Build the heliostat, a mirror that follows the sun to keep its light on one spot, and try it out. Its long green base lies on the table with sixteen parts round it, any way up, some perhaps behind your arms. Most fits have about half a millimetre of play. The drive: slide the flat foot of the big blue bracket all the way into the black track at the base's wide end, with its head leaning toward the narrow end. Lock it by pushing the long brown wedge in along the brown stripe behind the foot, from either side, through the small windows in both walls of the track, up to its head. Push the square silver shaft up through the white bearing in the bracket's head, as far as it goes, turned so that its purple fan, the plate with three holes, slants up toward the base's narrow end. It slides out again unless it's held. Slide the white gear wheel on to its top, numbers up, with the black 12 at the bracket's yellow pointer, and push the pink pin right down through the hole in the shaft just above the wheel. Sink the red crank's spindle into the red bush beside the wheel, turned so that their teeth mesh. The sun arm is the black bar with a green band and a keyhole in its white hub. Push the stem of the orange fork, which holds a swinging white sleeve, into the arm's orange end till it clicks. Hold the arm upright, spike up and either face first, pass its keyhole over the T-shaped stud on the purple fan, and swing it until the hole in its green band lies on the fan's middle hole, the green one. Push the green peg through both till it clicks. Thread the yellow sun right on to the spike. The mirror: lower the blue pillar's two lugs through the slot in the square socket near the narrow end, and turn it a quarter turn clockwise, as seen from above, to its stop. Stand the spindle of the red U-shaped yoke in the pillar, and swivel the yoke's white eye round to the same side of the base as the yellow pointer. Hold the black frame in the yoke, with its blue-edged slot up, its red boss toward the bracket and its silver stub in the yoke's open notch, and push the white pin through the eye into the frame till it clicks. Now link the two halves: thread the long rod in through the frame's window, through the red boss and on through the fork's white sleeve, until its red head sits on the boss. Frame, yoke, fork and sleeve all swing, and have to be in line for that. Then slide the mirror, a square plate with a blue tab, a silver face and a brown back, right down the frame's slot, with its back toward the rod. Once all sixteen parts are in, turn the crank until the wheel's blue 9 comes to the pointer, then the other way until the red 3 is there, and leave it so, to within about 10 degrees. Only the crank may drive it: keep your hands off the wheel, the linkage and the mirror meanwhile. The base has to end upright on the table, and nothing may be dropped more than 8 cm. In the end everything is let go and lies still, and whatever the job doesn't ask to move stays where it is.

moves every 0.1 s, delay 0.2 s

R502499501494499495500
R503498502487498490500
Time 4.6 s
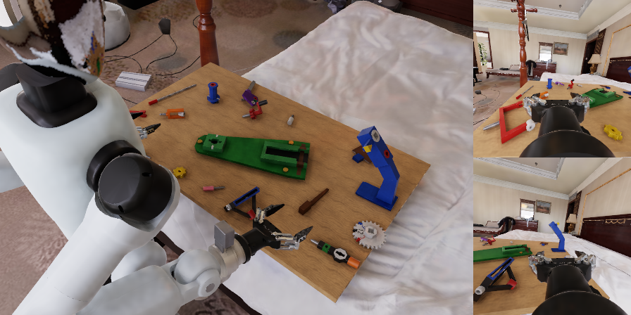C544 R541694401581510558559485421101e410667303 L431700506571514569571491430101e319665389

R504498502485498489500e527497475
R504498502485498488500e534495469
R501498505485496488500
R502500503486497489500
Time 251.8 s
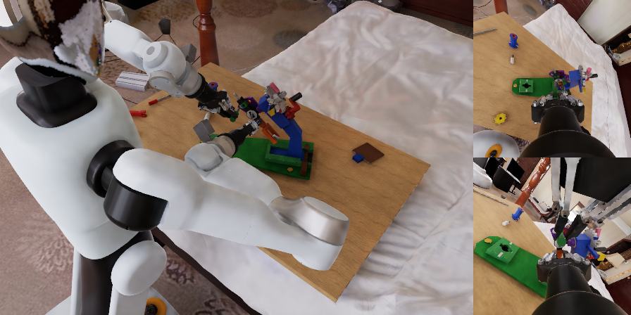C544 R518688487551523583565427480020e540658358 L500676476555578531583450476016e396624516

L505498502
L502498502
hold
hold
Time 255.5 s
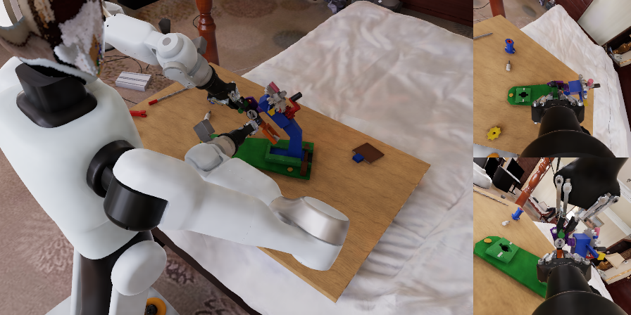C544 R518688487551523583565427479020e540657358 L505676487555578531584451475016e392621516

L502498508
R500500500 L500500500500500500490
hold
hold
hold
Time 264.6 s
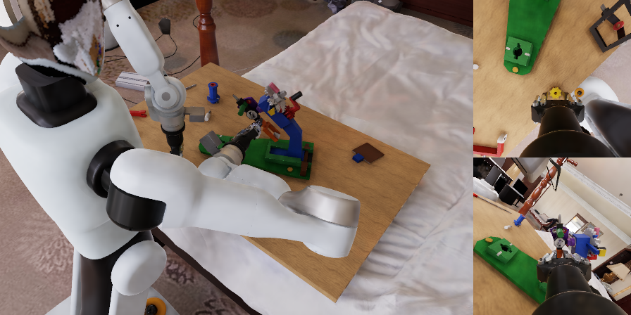C544 R518688488542512590566427479020e544647357 L455724465499600499508499400040e412576498

L499500500500500500463
L499500500500500500464
L499500500500500500464
hold
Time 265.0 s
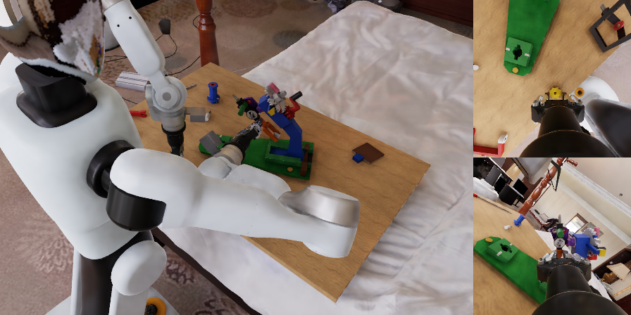C544 R518688488542512590566427479020e544647357 L455724465499600499508499400037e411575497

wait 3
L500489500
L500477500
L509463504499500496490
L515455508498500492490
L523453516497499487490
L528455519497499484490e446482492
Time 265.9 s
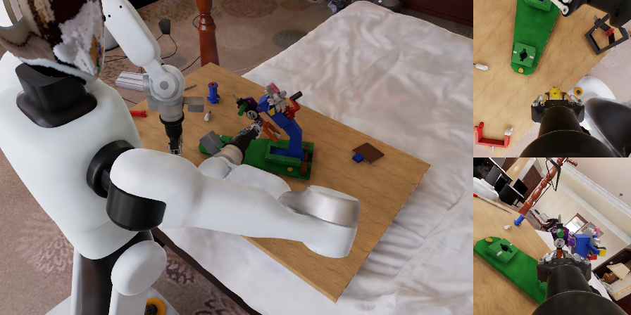C544 R518688488542512590566427479020e544647357 L457711467503600498508498400037e400569496

L530457522496498483490e450486490
L530457525497498483490
L531458527496497482490
L532457526496497482490
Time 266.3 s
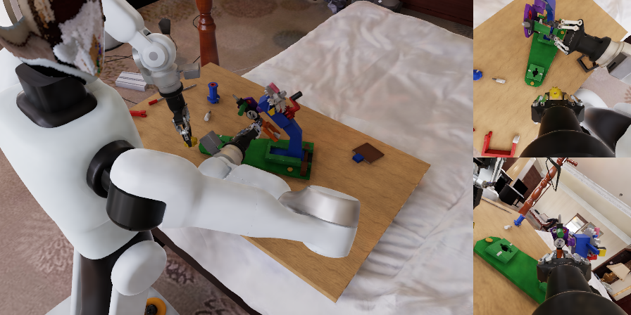C544 R518688488542512590566427479020e544647357 L468694475526596492508490401037e380564494

L531458527496497482490e468501493
L532457527496498482490e475499492
L530457529497498482490
L531457528497497482490
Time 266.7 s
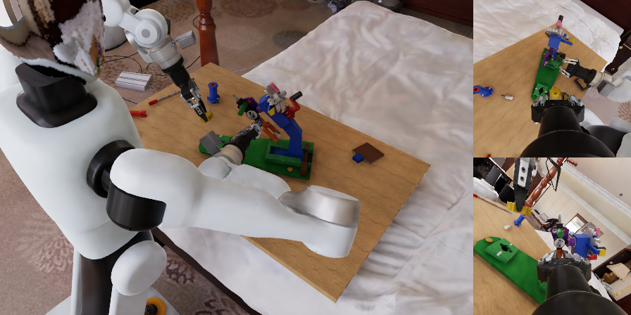C544 R518688488542512590566427479020e544647357 L480677484550586487506482402037e364568494

L524473519498498488490
L517488510499499493490
L512496504499500496490e510493498
L510496503e510491497
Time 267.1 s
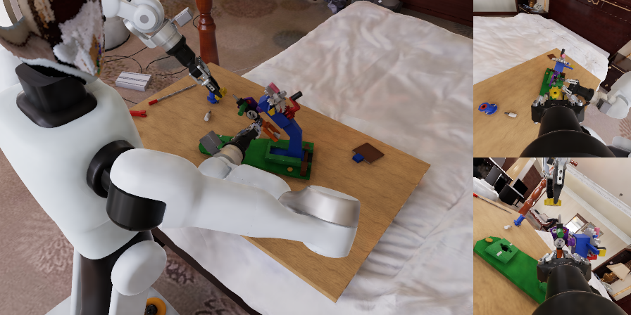C544 R518688488542512590566427479020e544647357 L490666491565575486505477403037e359571495

L508497504500500498490
L509496503
L509497503499500497490
L509496503500500497490
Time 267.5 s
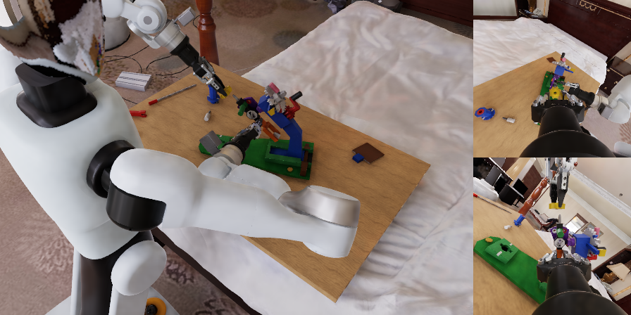C544 R518688488542512590566427479020e544647357 L493666492567573485504476403037e362570495

L505497502e505496499
L504497501e504495498
L502498501
L502498501
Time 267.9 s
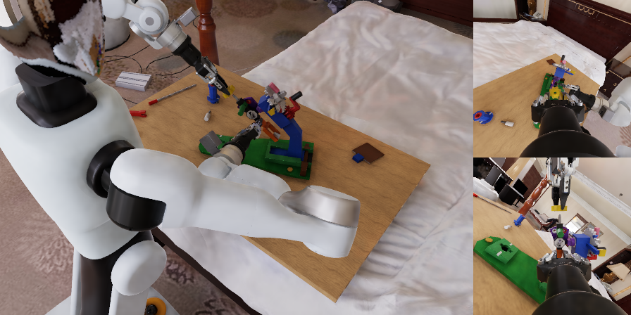C544 R518688488542512590566427479020e544647357 L495665492568572485504476403037e363570495

L502498501
L502497501
L501498500
hold
hold
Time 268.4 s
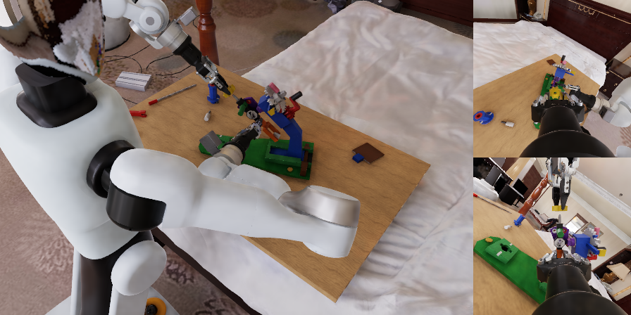C544 R518688488542512590566427479020e544647357 L495665493568571485504476403037e363569495

L502501499499500500490
L504504498498501500490
L504505498
L504506500
L505505499
L505506500
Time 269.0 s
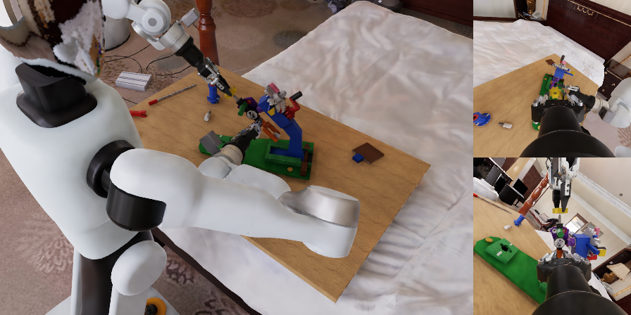C544 R518688488542512590566427479020e544647357 L497666492568571483503474403037e365570496

L505505499
L505505500
L505505500
L505505499
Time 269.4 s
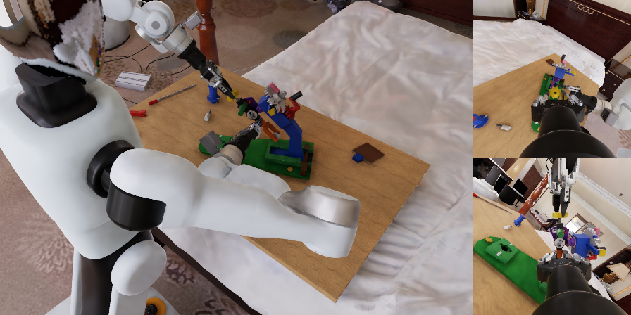C544 R518688488542512590566427479020e544647357 L498669492568571483503474403037e368570497

L505505499
L504505500
L505505500
L505506499
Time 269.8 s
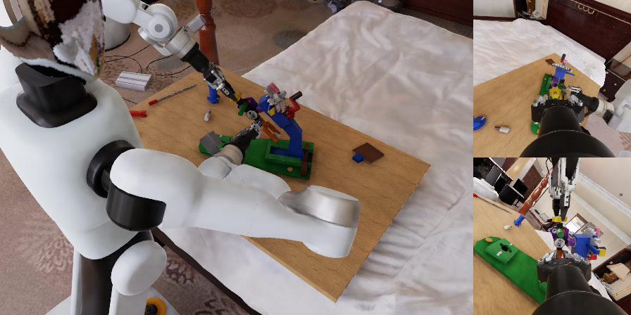C544 R518688488542512590566427479020e544647357 L500671491568571483503474403037e371570498

L505505499
L500500500
R498499500 L500500500
R497499500 L499500500
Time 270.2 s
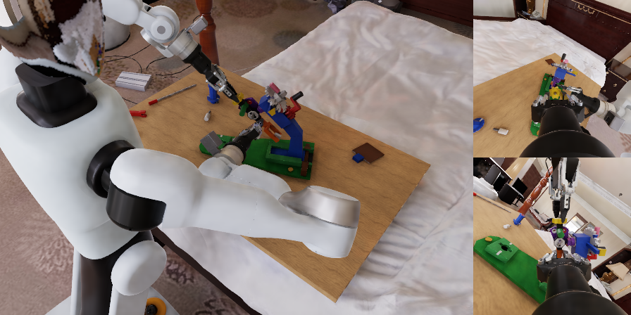C544 R519688488543512590565427479020e544647357 L502671491568571483503474403037e372570498

R498499500
R498499500
R498499500500500500516 L500500500500500500516
R498499501500500500516 L500500500500500500516
R499499501501500500513 L500500500500500500513
R504501499 L500500500500500500505
R504503499
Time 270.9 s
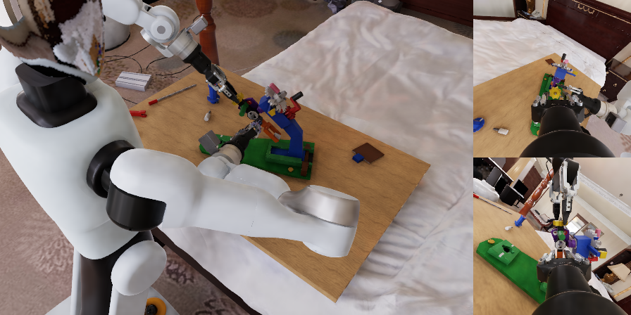C544 R517687488542512590566428479034e544647358 L501671491568571483503474403051e372570498

R503503499
R502502499
hold
hold
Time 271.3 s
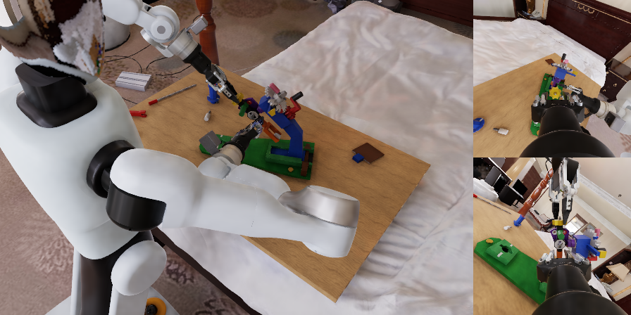C544 R518688488542511590565427479034e544647357 L501671491568571483503474403052e372570498

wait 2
R499499496 L496497501
R497498492500499499500 L494494502
R495498491 L493495502
R495498493 L494496501
R496497494500499499500 L494497501
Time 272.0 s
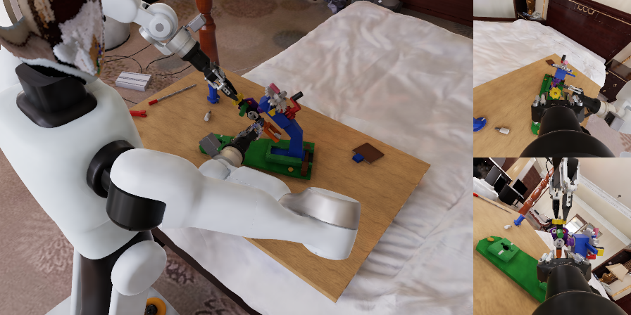C544 R517688486542511590565427479034e544647356 L500669492569571483503475403052e370570497

R496498493e502493498 L494496501
R496498493e502492499 L493497501
R497497496 L495498500
R498498499 L497500499
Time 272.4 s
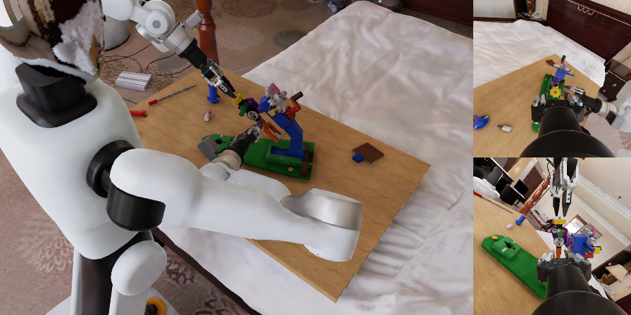C544 R517688483542511590564426479034e544646355 L498667493569571483503475403052e368570497

L498501499
L499502499
L499502499
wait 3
R498495488500495492540 L491496510508503502490
R498490476500491485540 L484491521515506504490
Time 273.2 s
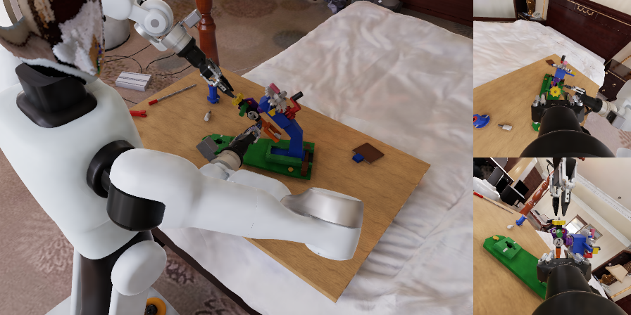C544 R516687483541511590564426479034e545643352 L498667492568571483503474403052e366569496

R501493471498490484540 L485491525517507504493
R501492474498490484537 L488497525517507504500
R502492475499490484525 L489501525516508504500
R502494476499490484513 L490502525516508503500
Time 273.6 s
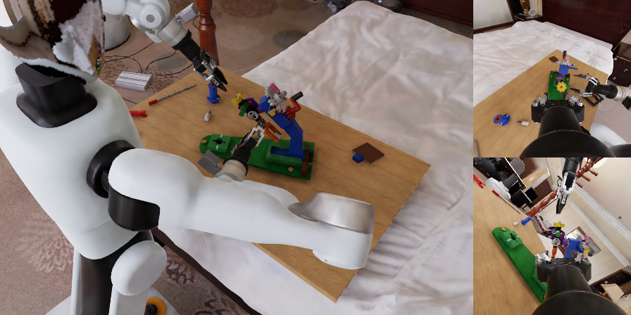C544 R515682473529503596548413488087e545635342 L491666501563578494494498400043e364566492

R503496477499491483500 L491504525517508503500
R503497478499491483500 L491505523517509503500
R504499479499491483500 L492505521516509503500
R505499479499491483500 L492505520515509503500
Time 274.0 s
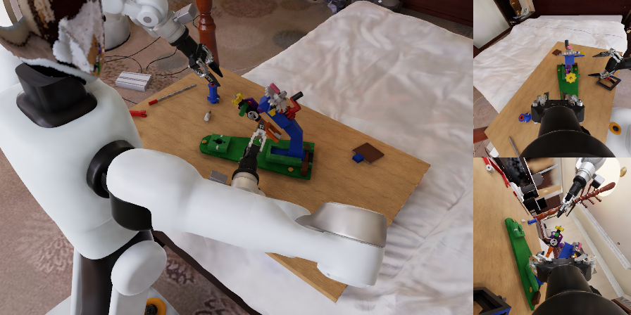C544 R514679464514498599526404494101e543625329 L487668511559581506480522404043e365563490

R505499480499491484500 L493505519515510503500
R506499481499491484500 L494505519515510503500
R505501481499491483500 L495504518515510503500
R506501481500491483500e482498469 L496503517515510503500
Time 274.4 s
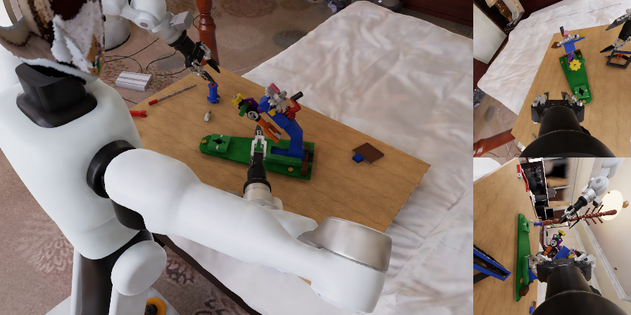C544 R513678456498497600503400497101e538620317 L484670520557581516465541416043e366561488

R506502482500491483500e482501471 L497503515515511503500
R507502483500492483500 L498504513515511503500
R506502483499492483500 L498504512514511502500e503500501
R505502484499491483500 L498505510514512502500e502501502
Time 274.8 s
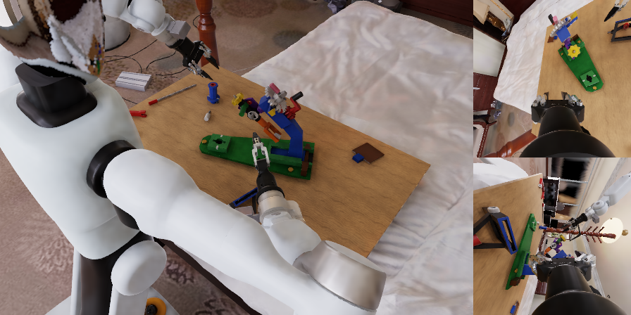C544 R513678448482500598479402496101e531619306 L483671527557578526451557434043e369559487

R506501484500491483500 L499505508513512502500
R506502484500491483500 L500505506513513503500
R506502484500491483500 L501504505513513503500
R505502485500491483500 L501505503512513503500
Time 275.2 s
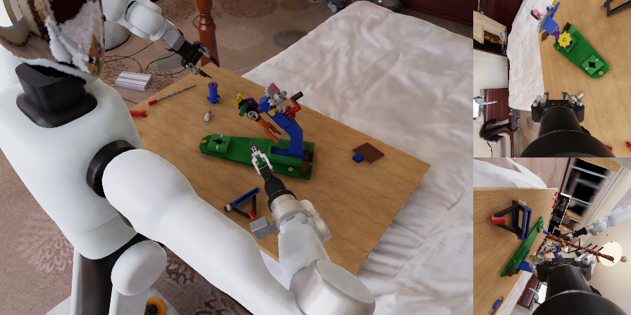C544 R513680441468507595456410492101e526619299 L482673531560574531439567458043e371558487

R505502485500491483500 L502506501512513503500
R505503485500491483500 L502506500512514502500
R505503486500491483500 L502507498512514502500e504502504
R504504486500491483500 L501507499512513503500
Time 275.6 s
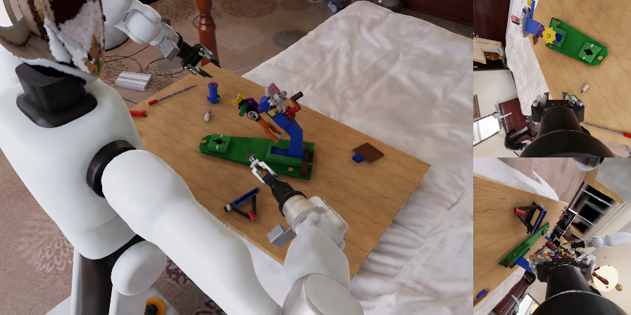C544 R513681435457517589437424484101e522620294 L483674532564570532431570484043e375557487

R504504487500490483500 L501507499512513502500
R504505487500490484500 L501507500512514502500
R505506488500491484500 L498509504512513503500
R504507487500491483500 L498508508513512503500e501507508
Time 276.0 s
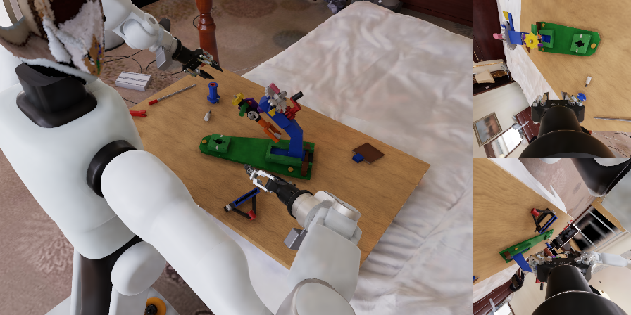C544 R513683429449528581424441473101e519621292 L484677532568566532428569512043e377558488

R503507488500491483500 L496507516515511502500e498510510
R503507489500490483500 L495506520515510501500
R501508490500490483500 L492507524515509502500
R501509491501490484500 L490508526516509502500
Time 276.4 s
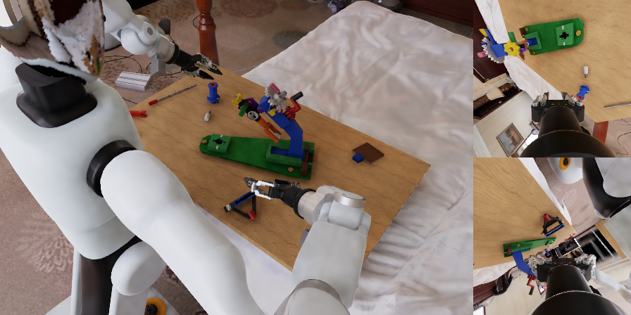C544 R513688423447542573416461462101e518622291 L483680536572561532431561539043e379561491

R500510491501490484500 L489509526516509502500e495515513
R501512491500490483500 L488512526516508503500e491518515
R500512492500490483500 L487512525515508502500
R500512493500490484500 L487514522515509503500
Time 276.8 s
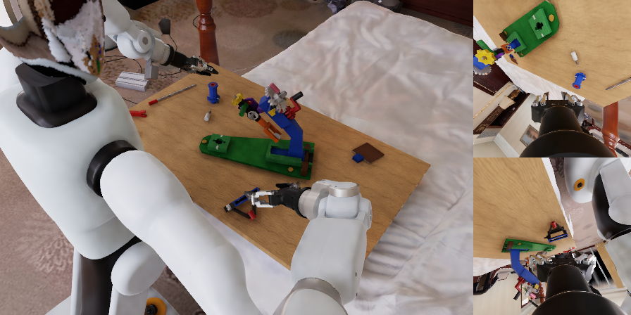C544 R514693419449556565416482449101e518622291 L479683546575555536436546562043e380565495

R495517501500491487500e507494506 L484518520515510504500e495519514
R491522508500493489500 L484521517515511504500e489523516
R491516504500496495500 L483522516514510503500
R495504500 L483525513514510504500
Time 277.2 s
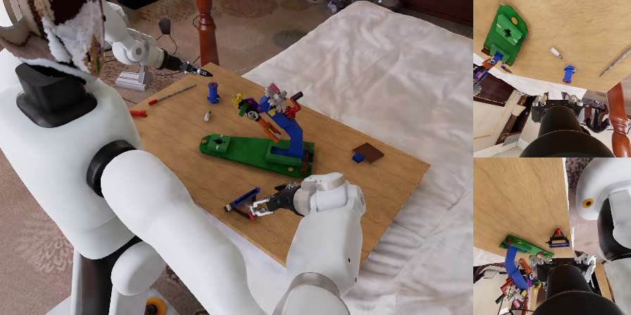C544 R513700419454566559421499439101e519621292 L474690553579550535447528580043e380572500

L483526510512510505500e495521512
L485524506509509505500e487521511
L488517508507506503500
L495509505505504501500
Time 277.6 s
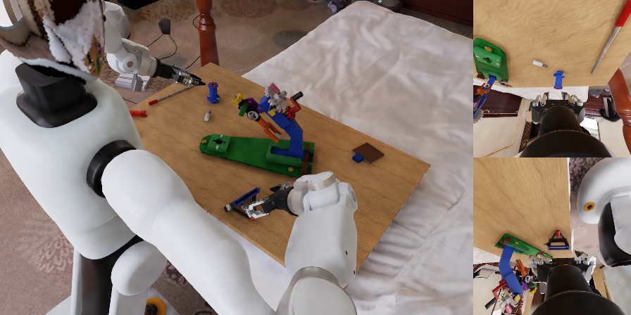C544 R511701419453566559422499438101e521620293 L467701556581550532459510590043e379580505

L499509505503502501500e486513505
L502510504503502501500e481516505
L503507505502501500500
L503506504502502501500
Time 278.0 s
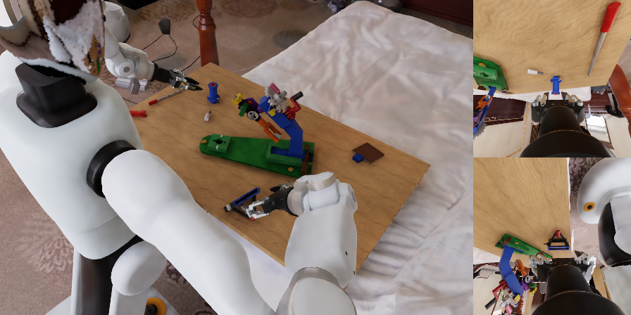C544 R511701419453566559422499438101e521620293 L466705557581550530463504593043e375585508

L502506504e486513503
L503506503502502501500e480516503
L503505505
L503504504502501500500
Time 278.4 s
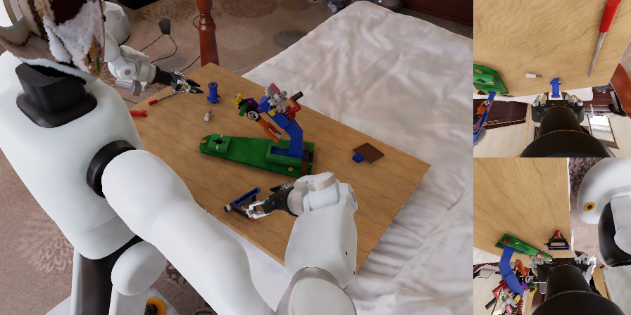C544 R511701419453566559422499438101e521620293 L466708558581550529466501594043e371590509

L501502503e491509501
L501500502e489507500
L501498503
L501499502
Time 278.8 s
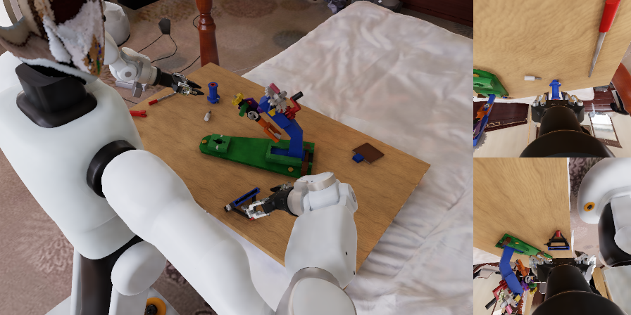C544 R512701419453566559422499438101e521620293 L467710558582550529467499594043e368593510

L500500502
L500500502
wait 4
L511506504
L519512507
L519510506e506517506
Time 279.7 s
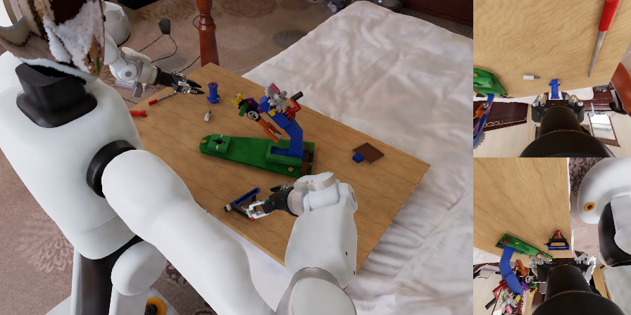C544 R512701419453566559422499438101e521620293 L468710559581550530466499594043e368595510

L516508506e500516505
L514506507499500500500
L512506505
L511503503
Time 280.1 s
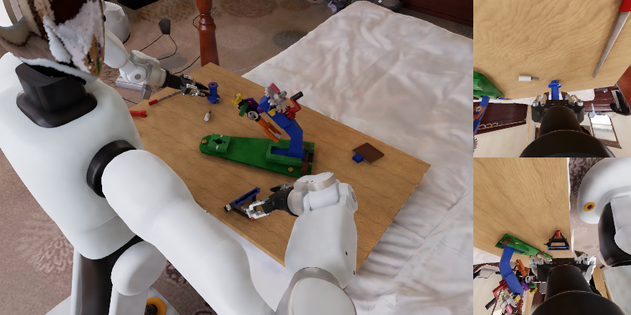C544 R512701419453566559422499438101e521620293 L475715562581551529467500594043e371600512

L509504502e499510502
L505502501e494509501
L504501502
L505502502
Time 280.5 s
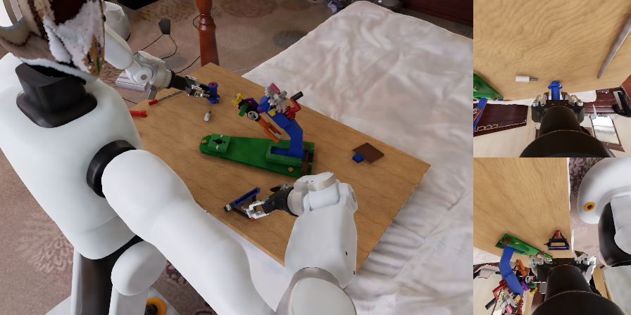C544 R512701419453566559422499438101e521620293 L478716563581551528467500594043e373603513

L507503502
L508503502
L505502500e498506501
L503500499e495505500
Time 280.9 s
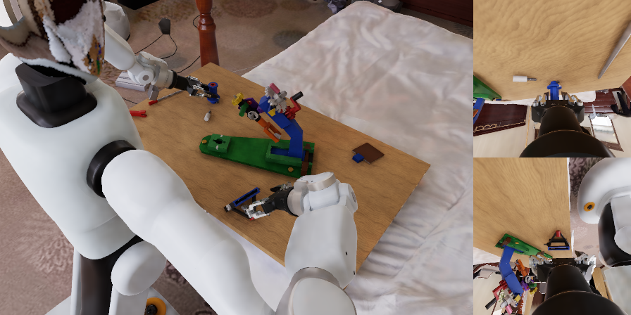C544 R512701419453566559422499438101e521620293 L480718564581551529467500594043e373605514

hold
hold
hold
hold
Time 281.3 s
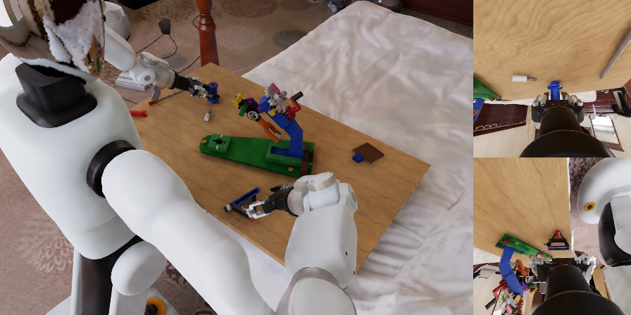C544 R512701419453566559422499438101e521620293 L481718563581551528467500594043e373606514

L500500500500500500460
L500500500500500500460
L500500500500500500469
L500500500500500500473
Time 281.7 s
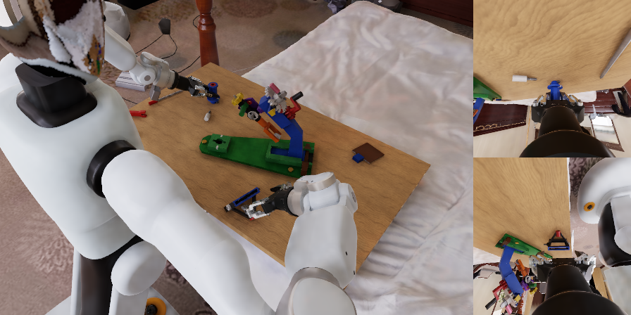C544 R512701419453566559422499438101e521620293 L481718563581551528467500594028e373606514

L500500500500500500473
L500500500500500500473
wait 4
L500489500
L500479500
L503468487501499499490
L504465473502498499490
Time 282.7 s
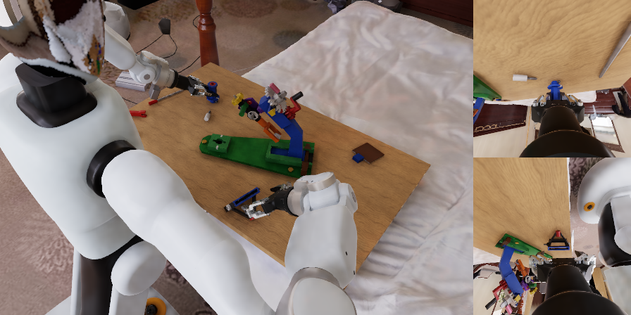C544 R512701419453566559422499438101e521620293 L480714564581551529467500594028e371604513

L506478461501498498490
L507490459e487497496
L505498458500499499490e491501498
L507494460501498498490
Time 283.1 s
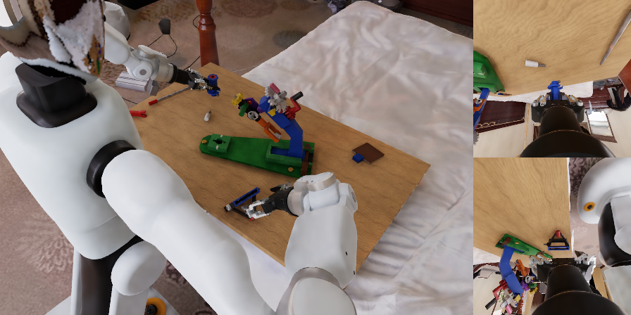C544 R512701419453566559422499438101e521620293 L481705553580550533463497593028e366598511

L508495458500498498490
L508496458499498499490
L508496458499498499490
L508496457500499499490e501509503
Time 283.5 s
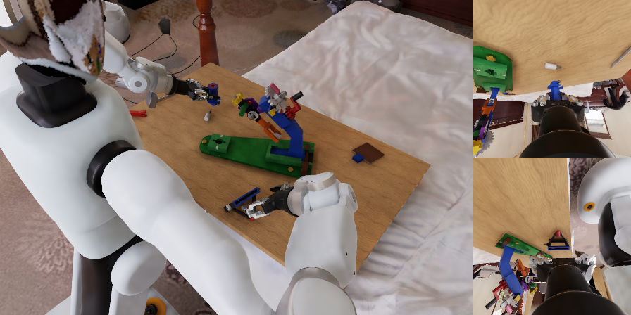C544 R512701419453566559422499438101e521620293 L483704539579548538458496591028e365599511

L507498458499499499490e500512504
L506497459498497499490
L507496459498497499490
L508497457e513511505
